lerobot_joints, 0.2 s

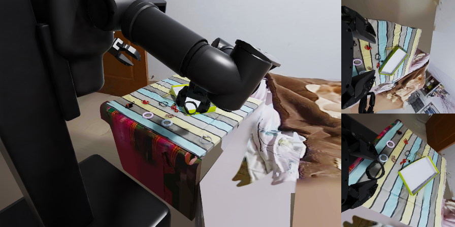R joints -2 -71 16 -128 -93 55 -16, 325 -205 118, 27 44 -86, 48 -83 -27, 59. L joints 1 25 19 -123 111 82 48, 393 169 203, 53 -53 -66, -18 -83 52, 82. Camera -368 -674 622, 65 54 -54, 64 -77 0
{"right_j1.pos": -1.6, "right_j2.pos": -71.2, "right_j3.pos": 16.0, "right_j4.pos": -127.7, "right_j5.pos": -93.4, "right_j6.pos": 55.1, "right_j7.pos": -16.1, "right_grip.pos": 72, "left_j1.pos": 0.6, "left_j2.pos": 24.5, "left_j3.pos": 18.7, "left_j4.pos": -123.4, "left_j5.pos": 111.4, "left_j6.pos": 81.5, "left_j7.pos": 48.0, "left_grip.pos": 100}

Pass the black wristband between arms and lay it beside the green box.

{"right_j1.pos": 3.9, "right_j2.pos": -71.2, "right_j3.pos": 14.3, "right_j4.pos": -129.5, "right_j5.pos": -83.6, "right_j6.pos": 46.2, "right_j7.pos": -4.9, "right_grip.pos": 23, "left_j1.pos": -2.5, "left_j2.pos": 31.5, "left_j3.pos": 11.9, "left_j4.pos": -114.5, "left_j5.pos": 116.3, "left_j6.pos": 76.1, "left_j7.pos": 42.9, "left_grip.pos": 100}
